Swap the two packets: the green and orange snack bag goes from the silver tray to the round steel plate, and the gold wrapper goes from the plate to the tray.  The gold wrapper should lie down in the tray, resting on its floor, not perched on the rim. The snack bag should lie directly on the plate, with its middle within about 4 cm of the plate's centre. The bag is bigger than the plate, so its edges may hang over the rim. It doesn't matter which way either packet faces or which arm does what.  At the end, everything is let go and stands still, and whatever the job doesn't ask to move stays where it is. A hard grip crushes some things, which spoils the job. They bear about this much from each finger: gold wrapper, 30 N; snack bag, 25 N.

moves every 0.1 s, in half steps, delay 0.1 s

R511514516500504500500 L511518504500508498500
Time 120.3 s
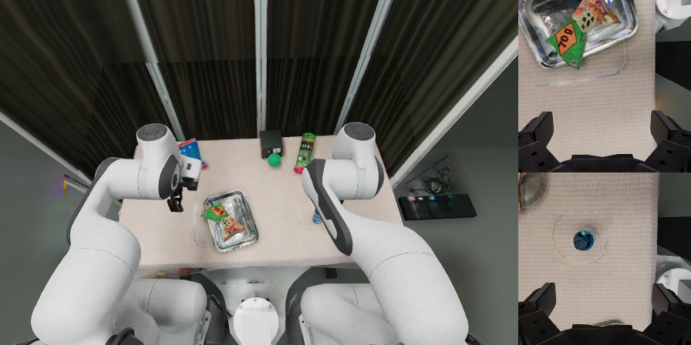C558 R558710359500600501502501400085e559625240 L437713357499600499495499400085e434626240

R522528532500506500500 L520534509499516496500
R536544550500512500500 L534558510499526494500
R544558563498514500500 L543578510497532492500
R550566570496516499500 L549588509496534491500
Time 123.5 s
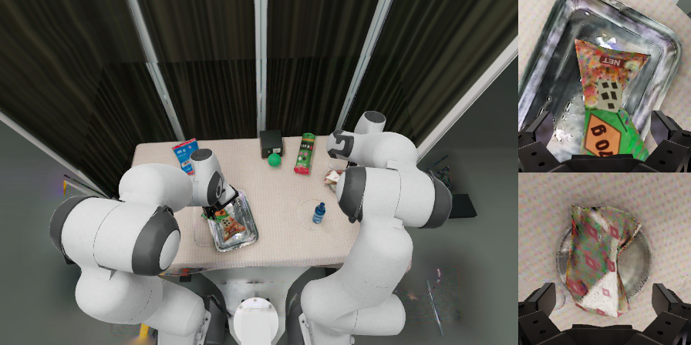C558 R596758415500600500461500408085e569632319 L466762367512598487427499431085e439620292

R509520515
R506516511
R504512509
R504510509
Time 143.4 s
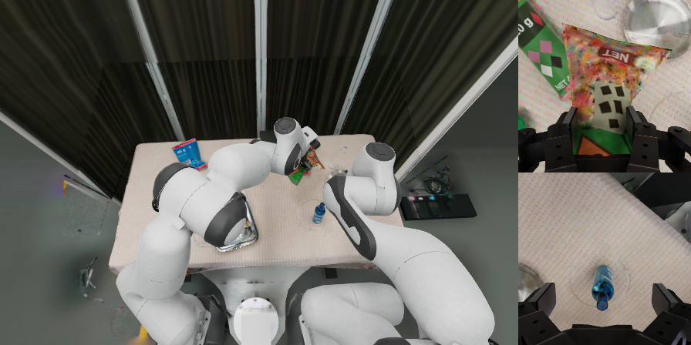C558 R575724355499600502425501434085e566626239 L549746414530593519557498418041e470638316

R563466476 L577516522501496506500
R551468478 L583518521501496506500
R541472480 L586520523499496506500
R539474481496498499500 L596520523501494508500
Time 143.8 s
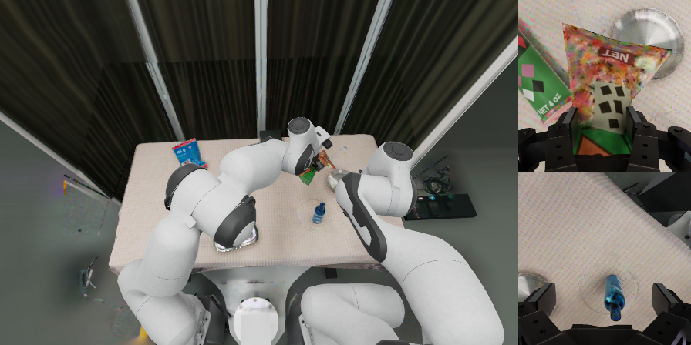C558 R583721354499600502425501434085e566627238 L559746414531593519557498418041e475642317

R533478482494498499500 L578520524501494508500
R523480483494498499500 L584526523501496508500
R516484485494498499500 L588532522501496508500
R512486486495498497500 L598536523503496508500
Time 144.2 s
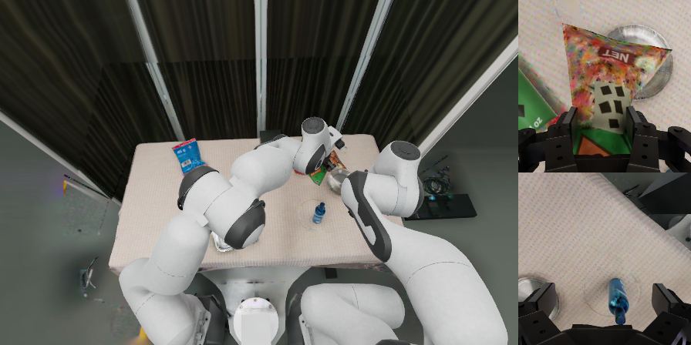C558 R586720353499600502425501434085e566627237 L571747414531593518557497418041e481648319

R512486486495496497500 L579534522503494508500
R510486486496498499500 L579546522503494506500
R508486488 L581556522503496508500
R507490493 L588564522503496508500
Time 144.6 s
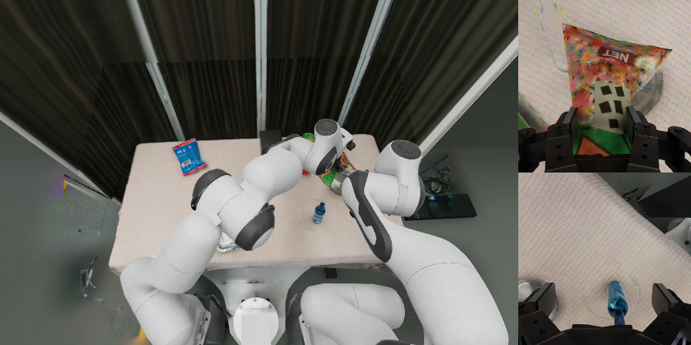C558 R587719352500600501425500433085e566627237 L581749414531593518558497418041e486655321

R503494495 L573554521503496508500
L567568522505496507500
L559580524505496507500
L557592524505496507500
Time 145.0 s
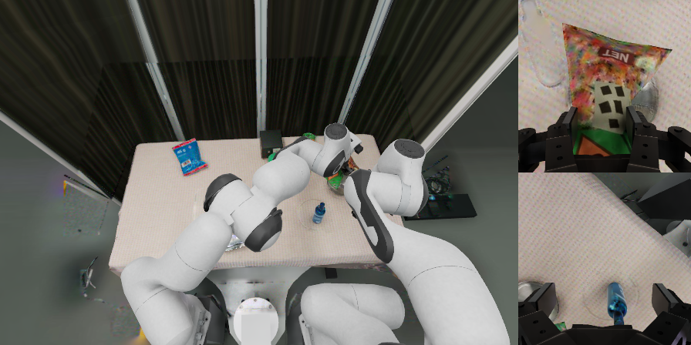C558 R588718352500600500425500433085e565628236 L589756415530594518558497418041e491665324

L546576520505496505500
L538578517505496505500
L529572515505496505500
L525558514505496505500
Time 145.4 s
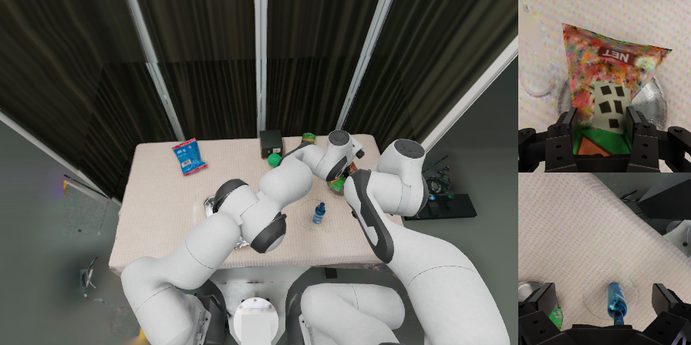C558 R588717352500600500425500433085e565628236 L594768417530594517558497419041e495676326

L521550512505496505500
L518544511505496505500
L514542510505496505500
L512542508505496505500
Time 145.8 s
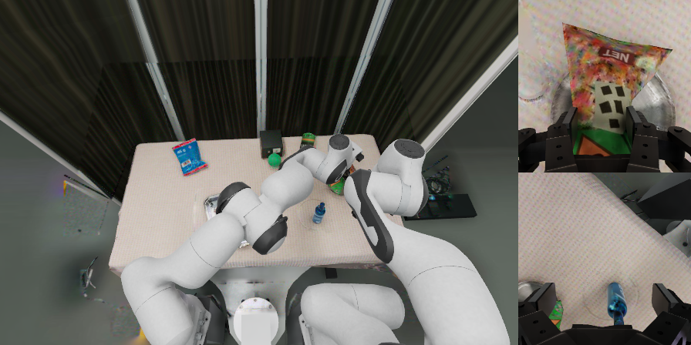C558 R588717352500600500425500433085e565628236 L595773417529594517559497419041e496681327

L512536508505498505500
L512534508507498505500
L512534508507498503500
L512534508507498503500
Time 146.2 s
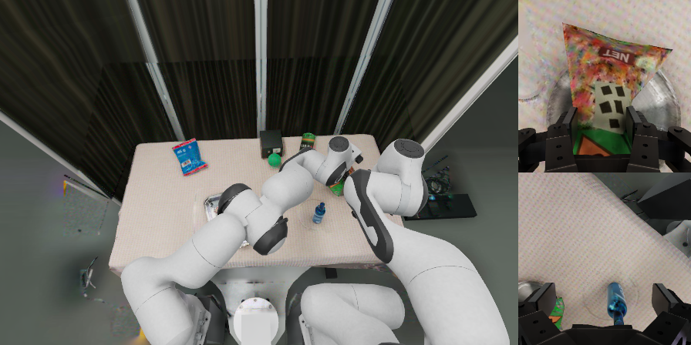C558 R588718352500600500426500433085e565628236 L595775417529594517559497419041e496683327

L509528506507498503500
L507524505507498503500
L504520501507498503500
L502518498507498503500
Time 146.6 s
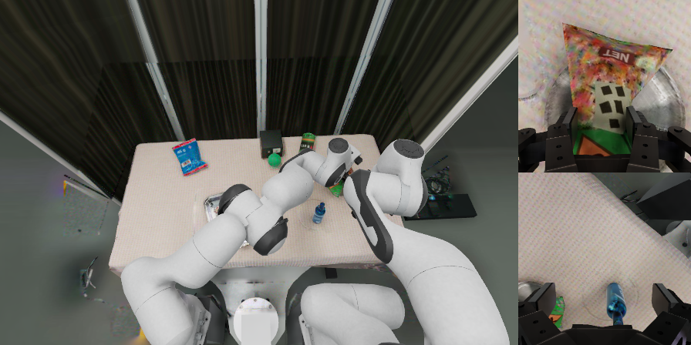C558 R587718352500600500426500433085e565628236 L595777417529594517559497419041e496684327

Re510500500 L500518498507498503537
Re510500500 L499518496505498503537
L501516496505498505535
L501514496505498505526
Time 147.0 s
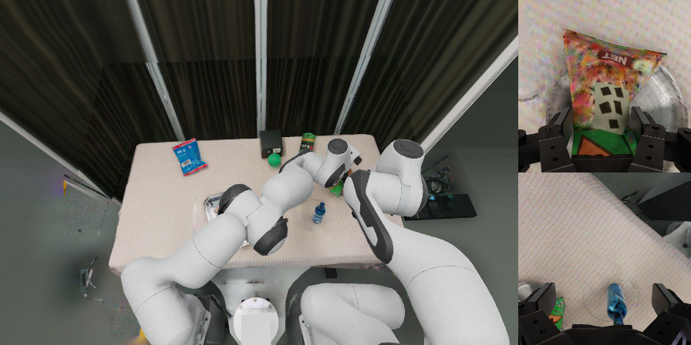C558 R588718351500600500426500433085e565628236 L595778417529594518559497419056e496684327

L501514496505498505518
L501514496505498505510
L501514496
L502512498
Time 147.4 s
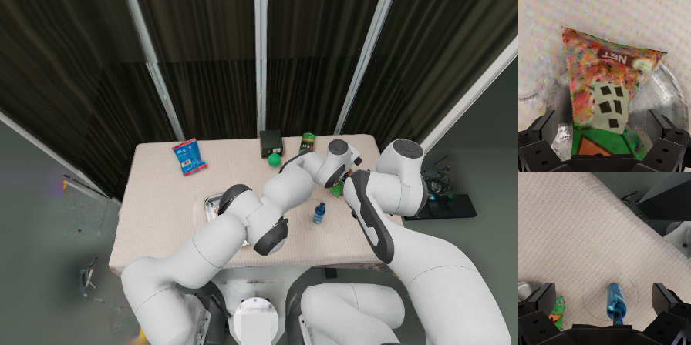C558 R587718352500600500426500433085e566628236 L595778417528594519559498419078e496684327

L502508500
L500506502
L501502504
L499500504
